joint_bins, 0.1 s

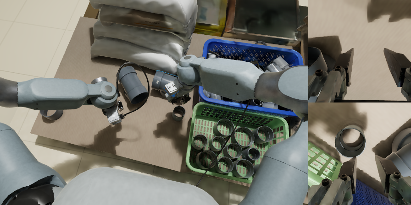R joints 42 73 -102 86 30 -15 -53, 474 -65 146, -1 0 -100, 77 64 0, 28. L joints 144 35 -80 -116 15 9 59, 369 240 119, 11 7 -99, -54 84 0, 43. Camera 107 -6 1026, 36 7 -93, 18 -98 0

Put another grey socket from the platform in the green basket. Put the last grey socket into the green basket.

125 129 128 126 128 128 130 72 128 114 127 138 112 121 129 90
